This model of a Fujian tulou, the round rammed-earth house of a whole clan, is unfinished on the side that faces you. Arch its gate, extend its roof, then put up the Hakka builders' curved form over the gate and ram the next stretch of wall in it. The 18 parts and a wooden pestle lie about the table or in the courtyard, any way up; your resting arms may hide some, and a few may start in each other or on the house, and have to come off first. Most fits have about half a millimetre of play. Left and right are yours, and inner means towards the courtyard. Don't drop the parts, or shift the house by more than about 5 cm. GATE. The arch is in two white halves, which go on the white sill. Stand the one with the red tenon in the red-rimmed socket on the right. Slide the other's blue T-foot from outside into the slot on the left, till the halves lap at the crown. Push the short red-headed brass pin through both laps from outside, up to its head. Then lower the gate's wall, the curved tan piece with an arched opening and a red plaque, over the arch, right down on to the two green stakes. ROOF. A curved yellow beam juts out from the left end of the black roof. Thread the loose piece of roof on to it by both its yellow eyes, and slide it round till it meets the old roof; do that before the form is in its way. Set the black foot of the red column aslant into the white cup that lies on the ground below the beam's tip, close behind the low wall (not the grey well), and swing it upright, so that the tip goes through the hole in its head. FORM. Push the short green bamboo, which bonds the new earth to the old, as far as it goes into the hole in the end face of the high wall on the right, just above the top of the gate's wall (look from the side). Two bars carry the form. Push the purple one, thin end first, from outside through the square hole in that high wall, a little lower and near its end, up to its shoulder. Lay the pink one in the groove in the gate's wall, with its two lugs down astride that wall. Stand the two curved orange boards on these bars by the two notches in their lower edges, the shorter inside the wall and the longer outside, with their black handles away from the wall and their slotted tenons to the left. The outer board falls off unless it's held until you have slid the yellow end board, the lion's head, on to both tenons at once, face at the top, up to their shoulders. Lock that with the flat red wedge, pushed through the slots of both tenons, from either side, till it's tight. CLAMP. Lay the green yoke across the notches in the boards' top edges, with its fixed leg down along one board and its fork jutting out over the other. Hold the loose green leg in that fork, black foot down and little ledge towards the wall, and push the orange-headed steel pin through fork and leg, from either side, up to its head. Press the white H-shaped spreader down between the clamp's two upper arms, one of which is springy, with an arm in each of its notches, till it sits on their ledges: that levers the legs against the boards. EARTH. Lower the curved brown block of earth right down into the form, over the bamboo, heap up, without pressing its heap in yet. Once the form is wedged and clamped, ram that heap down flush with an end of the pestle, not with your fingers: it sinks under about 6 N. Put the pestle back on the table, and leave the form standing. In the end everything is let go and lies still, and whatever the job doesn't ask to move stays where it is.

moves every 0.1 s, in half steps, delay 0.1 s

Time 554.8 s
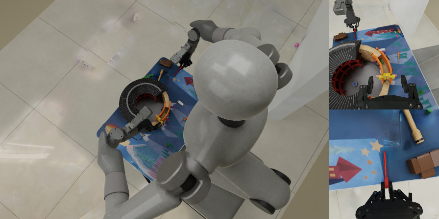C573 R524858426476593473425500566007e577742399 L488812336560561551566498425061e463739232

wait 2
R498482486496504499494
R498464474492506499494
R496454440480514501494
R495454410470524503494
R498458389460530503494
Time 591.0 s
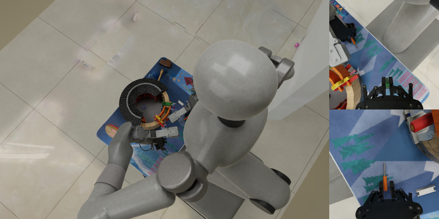C573 R530857350485598491444499583010e610755370 L500819309549587508517500401007e450722238

R502500498500502500494
R502500500500502500494
R502500500500500498494
hold
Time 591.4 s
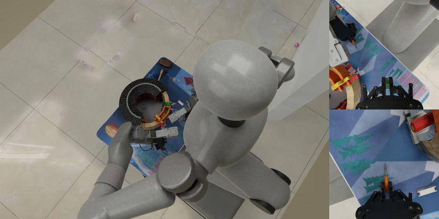C573 R530857350485598491445499583006e610756369 L500819309549587508517500401007e450722238

hold
hold
hold
R499480508496498503494 L514502534
R499460518495496505494 L525504569500496500494
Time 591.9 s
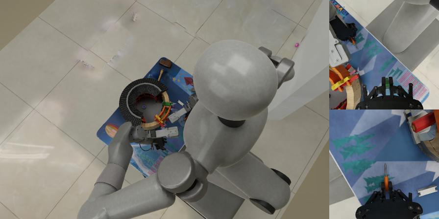C573 R530857350485598490444500583006e611755370 L501819310549587508517500401007e450723240

R496444549486488514494 L539506599500492500494
R497436567476480524494 L545508612500490500494
R500432597471476531494 L550508621502490500494
R500432601465472534494 L550510621502490500494e534554594
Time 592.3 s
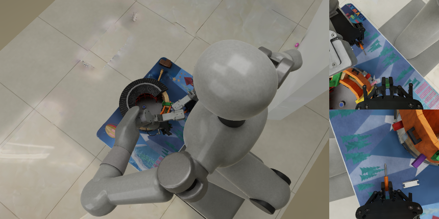C573 R529845358474593473435504576007e616747379 L508820331548587511523500403007e451730256

R502434609465470534494 L545510614500490498494e541550591
R500434613465470536494 L544508608500490498494
R497438608469474531494 L520512586500494500494
R494444600474478527494 L500514563
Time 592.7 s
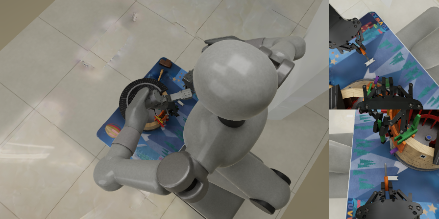C573 R529831376463572441418505557006e615739390 L516822353548586515529501404007e457738273

R489452579481486521494 L491512530
R489462567486492516494 L495504509
R494480535493496509494e470490525
R494496515e488488516
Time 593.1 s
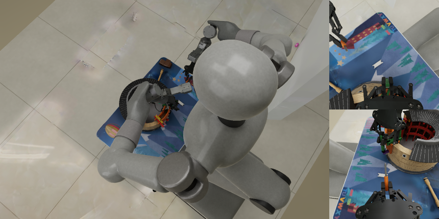C573 R529822389460557428413500549006e606741394 L516823360548586516530501404007e460739279

hold
hold
hold
hold
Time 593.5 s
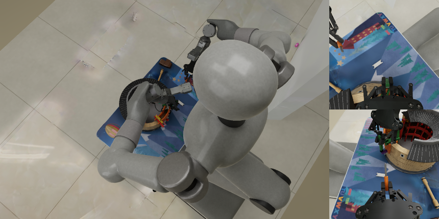C573 R528821390460557428412500548007e604740396 L516823359548586516529501404007e460739279

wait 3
L498500498498498498494
L496500499
L492500499
L491498497
L489498498
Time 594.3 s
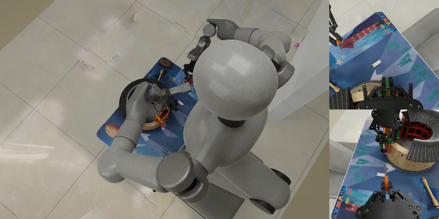C573 R528821390460557428412500548007e604740396 L515823359548586515530500405007e460739279

L490498500
L494498501
hold
L497500505
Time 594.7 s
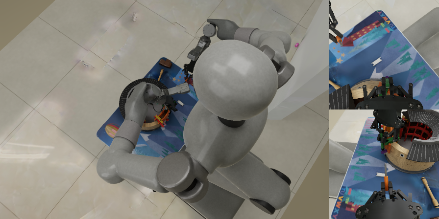C573 R528821390460557428412500548007e604740396 L514823359548586515530500405007e459739278

L497500507
L499498506500502500494
L503498504502504500494
L502498502502518500494
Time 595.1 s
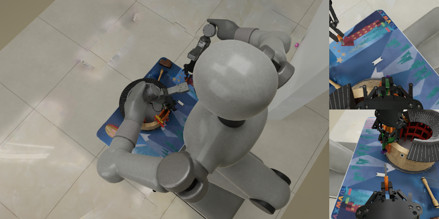C573 R528821390460557428412500548007e604740396 L513823359548586515530499405007e459739279

L502500498500530500494
L497502496498534502494
L497504496500534502494
L495504497500534502494
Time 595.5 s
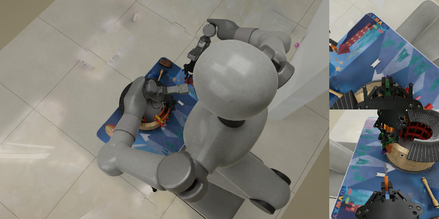C573 R528821390460557428412500548007e604740396 L513823359551586505510500400007e460737285

L495504495498532502494
L497502496498520502494
L500502498500506502494
L500504498
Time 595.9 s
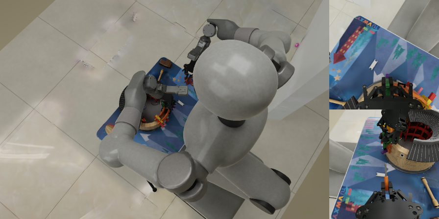C573 R528821390460557428412500548007e604740396 L512823359551586497493500400007e462735291

L500504498
L500504498
L500504498
hold
hold
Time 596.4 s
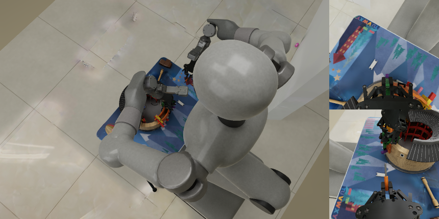C573 R528821390460557428412500548007e604740396 L512823358550586497492500400007e462735291

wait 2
L492498501497500482494
L484496503496498466494
L485500505498496478494
L495500505501498494494
L503496504
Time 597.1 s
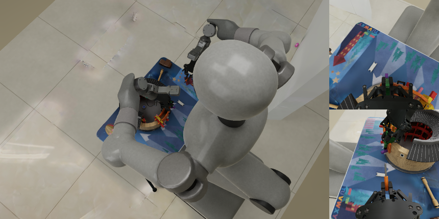C573 R528821390460557428412500548007e604740396 L510823358562578495493500400007e464736292

L503496504
L503496504
L503496504
hold
hold
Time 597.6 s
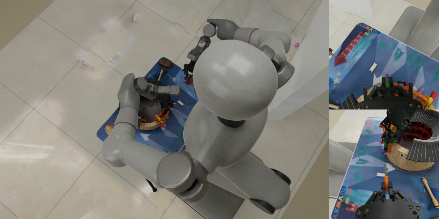C573 R528821390460557428412500548007e605739396 L510823358562578496493500400007e464737292

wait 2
R489502492512500512494
R479504483525502526494
R479504471532502537494
R478506467537502543494e562476482
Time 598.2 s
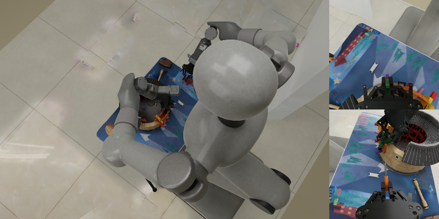C573 R524822390451560437414482548007e610738395 L510823359562578496493500400007e464737292

R480504465540502546494e559484474
R482504464540502546494
R482504466538504546494
R478504467538504546494
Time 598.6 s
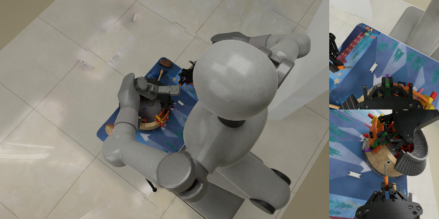C573 R519823385430557457429440537007e620736389 L510823359562578496493500400007e464737292

R476504467538506546494
R474504468538506548494
R477506469536506545494
R477510473533506539494
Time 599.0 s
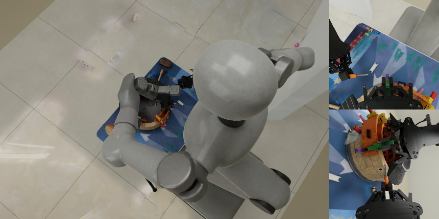C573 R513824380412539474456411516007e624742378 L510823359562578496493501400007e464737292

R477518471523504527494
R477522469513502516494
R483512485506502509494
R493504495
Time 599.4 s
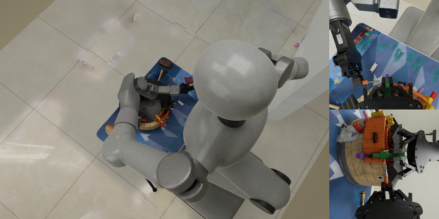C573 R509827375405526481473404503007e621748371 L510823359562578496493501400007e464737292

hold
hold
hold
R498500498502502500494
R499500496
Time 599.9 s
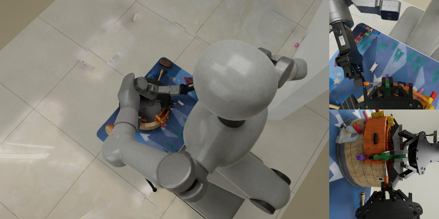C573 R509827375405525481474404502007e620749370 L510823359562578496493501400007e464737292

R501498494
hold
R499500494
R498500490
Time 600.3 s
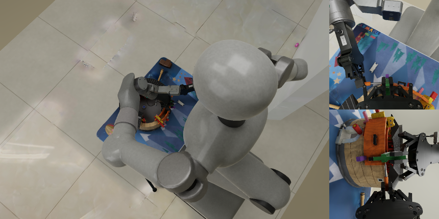C573 R508827374405525482474404502007e621749370 L510823359562578496493501400007e464737292

R498500490
R503500491
R505500493
R504502489
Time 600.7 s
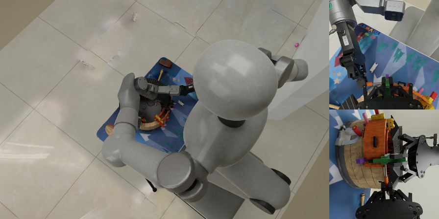C573 R508827373405525482474403502007e621749369 L510823359562578496493500400007e464737292

R502502488
R500500490
R501500492
R501500496
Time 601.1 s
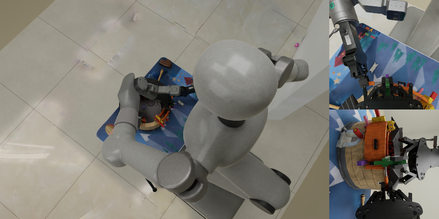C573 R508827372405525482474403502007e621749369 L510823359562578496493500400007e464737292

R501500496
R501500496
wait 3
R501500494
R500500490
R500500486
R500500486
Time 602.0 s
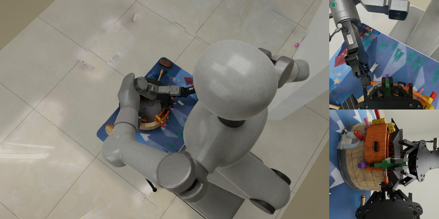C573 R509827371405526482474404502007e622749369 L510823359562578496493500400007e464737292

R499500492
R499500496
hold
hold
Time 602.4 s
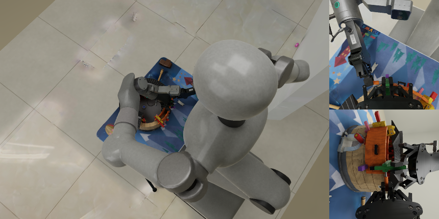C573 R509827369405526482474404502007e622749368 L510823359562578496493500400007e464737292

hold
R499500492
R498500488
R500500488
R500500490
R500500488
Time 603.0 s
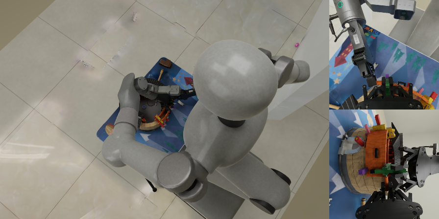C573 R508827367405526482474404502007e622749367 L510823359562578496493500400007e464737292

R498500490
R499500494
hold
hold
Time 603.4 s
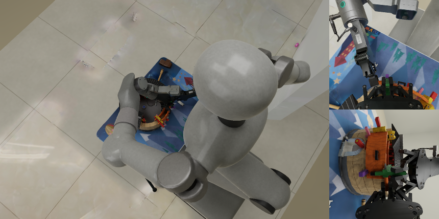C573 R508827366405526482474404502007e622749367 L510823358562578496493500400007e464737292

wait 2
R500500498500500500514 L500500500500500500514
hold
R500500500500500500509 L500500500500500500509
R501500504 Le497492505
Le497492505
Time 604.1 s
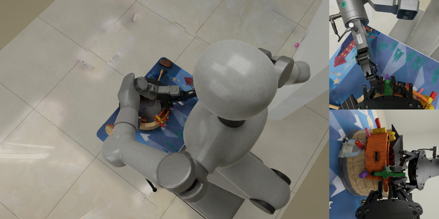C573 R508827366405526482474404502018e622749367 L510823358562578496493500400017e464737292

hold
hold
R519492507500500500506 L486482500
R536484510500500500506 L472464501500498500500
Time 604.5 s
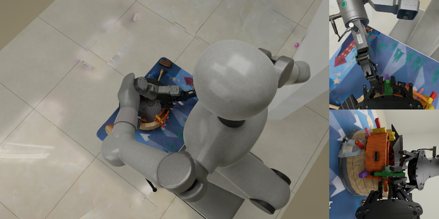C573 R509827366405525482474403502019e623748367 L510822359562578496492501400017e462736291

R538456510500500498505 L464456490508478489500
R528426510 L470456481515460477500
R515412506 L476466463516448471500e453500362
R507412503 L487468460519446467500e474504354
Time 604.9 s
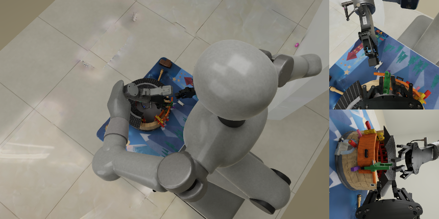C573 R515816367405526482473404503024e631740370 L505813358569570515513509401017e456734277

R503424504 L488480449517448467500
R503438504 L492484453519446467500
R502468502 L492490453519444467500
R500490502 L494496448517446465500
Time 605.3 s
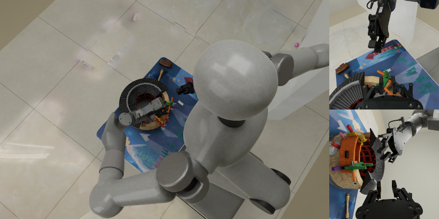C573 R515803367405526481473404503024e636731374 L502808351570548553552516416017e455736250

R499500506 L494504448517446465500
R499498506 L494512448517446467500
R499498506 L496520448515450469500
R499500504 L494524450515454469500e559530452
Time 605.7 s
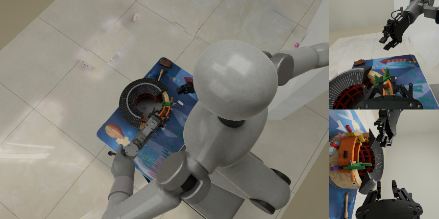C573 R515802367405526481473404502024e637730374 L499807343552523582583511445017e463739231

L495524456512462476500e555530465
L495524460509468480500
L500514478504484487500
L503510491499496494500
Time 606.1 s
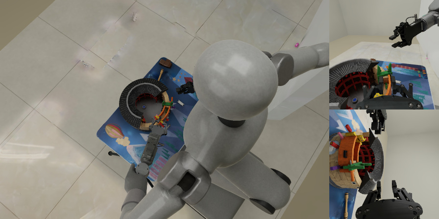C573 R515802367405526482473404502024e637730374 L498811336532509594595501468017e472744225

hold
hold
hold
R498498502500502502500e500500498
R493494509496506503500e499502496
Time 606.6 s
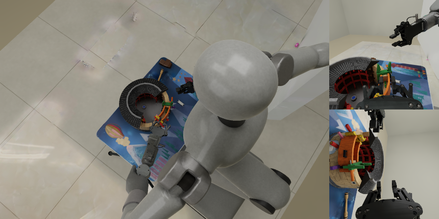C573 R515802368405526482473404502024e637730374 L498811335531508595595500469017e473745225

R488486516493512505500e499504496
R482480525491518508500e499506494
R479474534487522510500e497510492
R477470542482526513500e496514490
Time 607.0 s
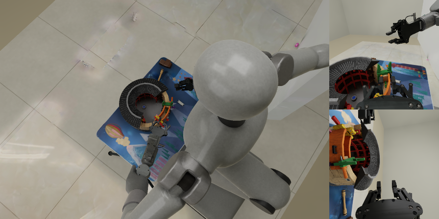C573 R512799373403521491478403510024e636731373 L498811335531508595595500469017e473744225

R476472553480532513500e494516491
R480474562478536514500e494518489
R485478567476540514500e492518487
R492484574474544512500e492520487
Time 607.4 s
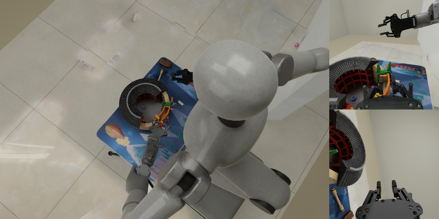C573 R508794385402512513492405529024e635734371 L498811335531508595595499469017e473744225

R498494575471544511500e491520485
R506502576469546511500e489522484
R514512573467548509500e487524484
R523526567465550508500e487524484
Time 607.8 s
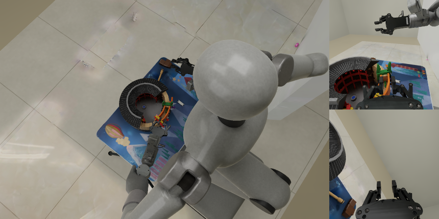C573 R509794402411512543512413549024e633738368 L498811335531508595595499469017e473744225

R529538556462548504500e485524484
R533552543460546503500e485524482
R535562529460546501500e483524483
R536572512459544497500e481524483
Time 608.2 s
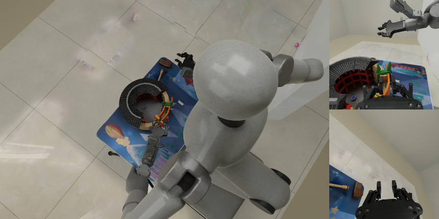C573 R516803414431526567534430563024e631743365 L498811335531508595595499469017e473744225

R538578496457540495500e481524483
R535580478454536493500e481522483
R530580461454532491500e481522485
R521576444454528491500e479522485
